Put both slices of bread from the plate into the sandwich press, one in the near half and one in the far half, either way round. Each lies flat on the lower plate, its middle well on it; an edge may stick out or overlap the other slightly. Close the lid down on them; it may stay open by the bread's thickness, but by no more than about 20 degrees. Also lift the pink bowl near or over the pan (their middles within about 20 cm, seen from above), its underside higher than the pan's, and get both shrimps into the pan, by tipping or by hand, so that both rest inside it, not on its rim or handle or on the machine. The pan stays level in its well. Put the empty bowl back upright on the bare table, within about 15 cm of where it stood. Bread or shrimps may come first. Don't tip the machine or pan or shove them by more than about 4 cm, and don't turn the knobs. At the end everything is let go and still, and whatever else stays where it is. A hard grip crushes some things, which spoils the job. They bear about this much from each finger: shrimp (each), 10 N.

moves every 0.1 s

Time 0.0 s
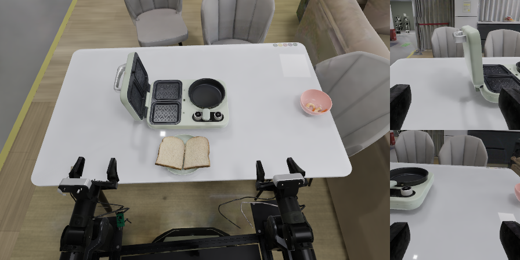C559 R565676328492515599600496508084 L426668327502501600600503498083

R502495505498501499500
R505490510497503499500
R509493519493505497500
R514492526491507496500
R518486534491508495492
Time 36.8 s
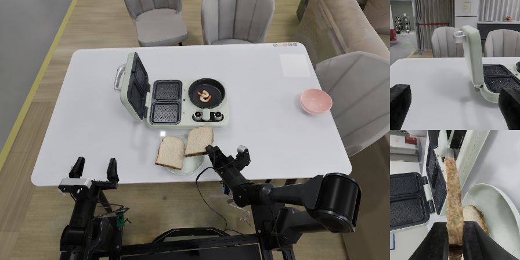C559 R514686344456539581528592472009 L426669327502501600600503498083

R499492503504500501500
R499492503504500501500
R499493502503500501500
R499495501
R499497501
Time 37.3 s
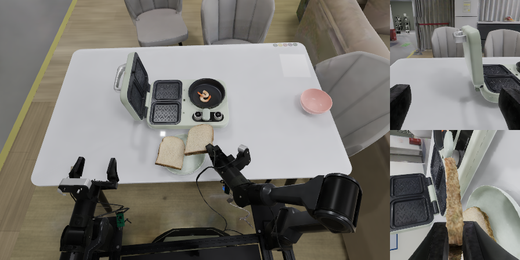C559 R514685344456536582527593474009 L426669327502501600600503498083

hold
hold
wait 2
R492492506501498502504
R485484511502497503500
R476476522502495505500
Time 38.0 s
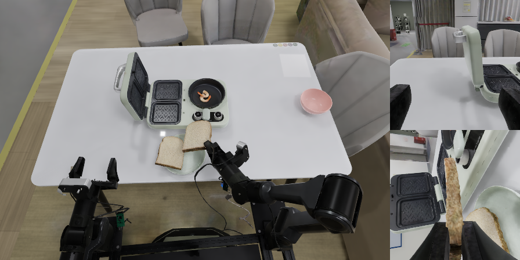C559 R511681347453532582525594477008 L426669327502501600600503498083

R471472529501493505500
R472478534499494504500
R475484534498494502500
R479489534497495501500
R482491535496497501500
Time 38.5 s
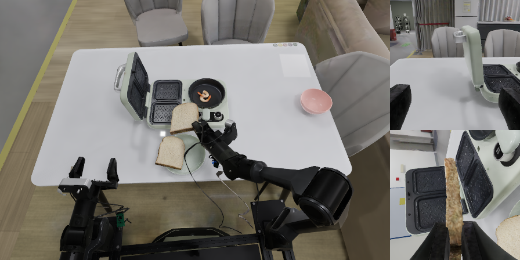C559 R502672360446529579522595480008 L426669327502501600600503498083

R483491537495498501500
R484491538495499502500
R484491539495499502500
R485490539495500502500
R485488538495500502500
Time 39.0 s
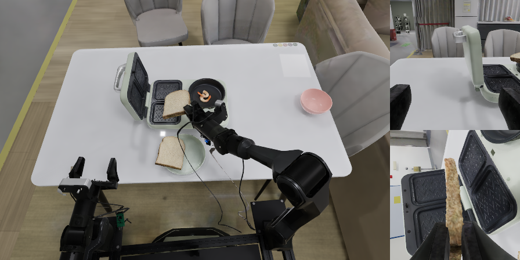C559 R493671378444535575524594474008 L426669327502501600600503498083

R486485538495501502500
R486482538495502503500
R486480537496502503500
R486479536496503503504
R486477536496503503500
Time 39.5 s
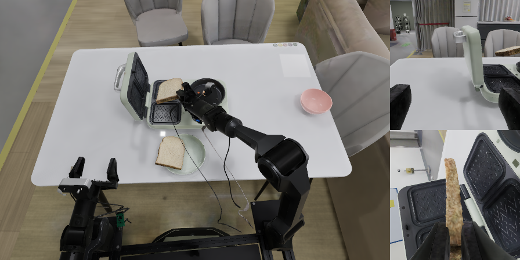C559 R486670395446541573525591468007 L426669327502501600600503498083

R488476531497503503500
R489474530497503504500
R489472528497503504500
R490471524497503505500
R492472519497503505500
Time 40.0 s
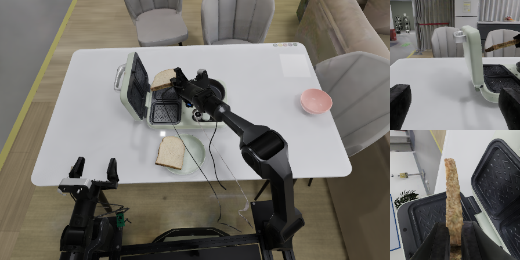C559 R480669408448545573525589463007 L426669327502501600600503498083

R494472514499503504500
R496471511500502504500
R497469508500502505500
R497468505501502505500
R499468501501502505500
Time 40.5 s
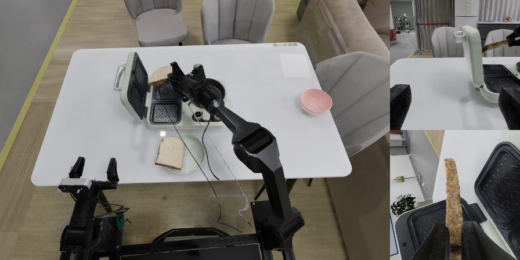C559 R477670415450548572526588459007 L426669327502501600600503498083

R500468500501502505500
R499467500502501505500
R498466501502501505500
R498466502502502505500
R499466500502501505500
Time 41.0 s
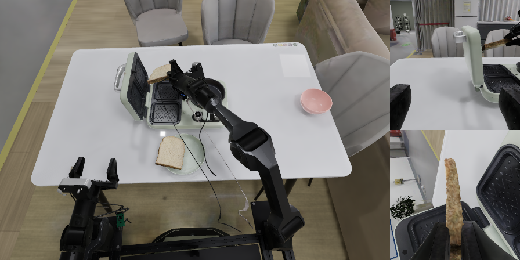C559 R476670418452549573525587458007 L426669327502501600600503498083

R500466497502501505500
R501466494502501505500
R501465494502500505500
R501464493503500506500
R501464493503500505500
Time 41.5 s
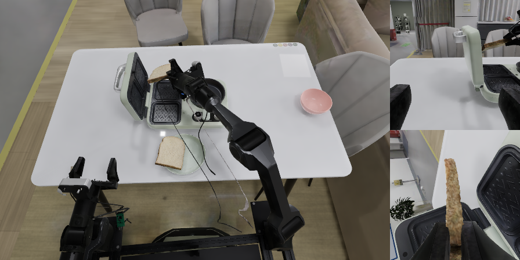C559 R476669418452549573525587458007 L426669327502501600600503498083

R501468494503500505500
R500477495502500504500
R499488497
R499497499
hold
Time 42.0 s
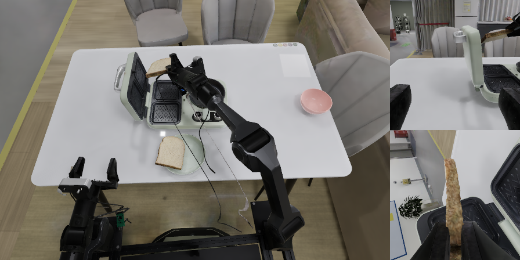C559 R476662417450545574521589460007 L426669327502501600600503498083

hold
hold
R499507501499500499500
R499514502498500498500
R499525504497500497500
R499535506496500496500
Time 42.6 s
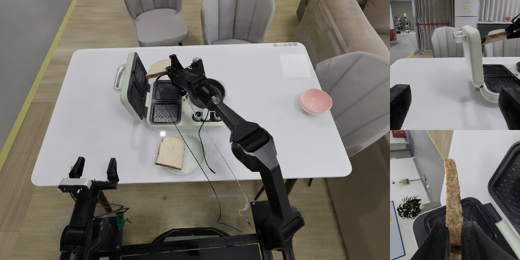C559 R476665418451547573522588458007 L426669327502501600600503498083

R499541507495500495500
R499543506495500495500
R500538505496500495500
R501533505497500496500
R502525504498500497514 L502499502497501499500
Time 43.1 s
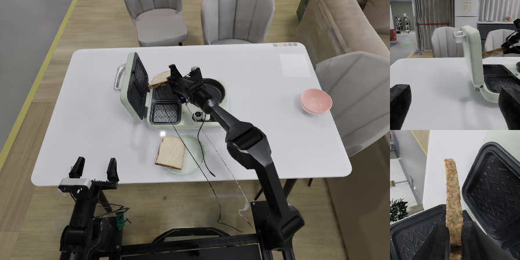C559 R475679419453554570526584452010 L426669327501501600600503498083

R503520503498500497506 L503497503493501498500
R504517502498500497519 L505500506487502496500
R504518501498500497515 L508500508483503494500
R505521500497500497524 L511498510482503492500
R505524499497500496517 L512499511481503491500
